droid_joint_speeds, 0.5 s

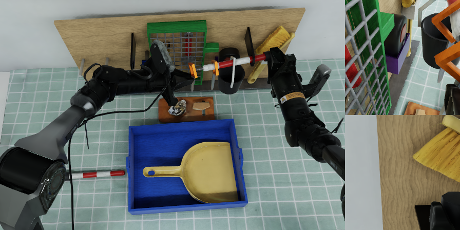R joints 6 97 -47 0 -41 90, 482 -245 240, 99 13 -9, -9 -1 -100, 24. L joints -22 114 -87 -79 45 100, 440 -25 208, 30 -85 -43, -94 -34 0, 5. Camera 12 -9 858, 45 3 -89, 0 -100 -4

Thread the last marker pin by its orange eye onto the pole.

[0.00, 0.00, 0.00, 0.00, 0.00, 0.00, 1.00, -0.07, 0.05, -0.08, 0.01, -0.06, -0.06, 1.00]
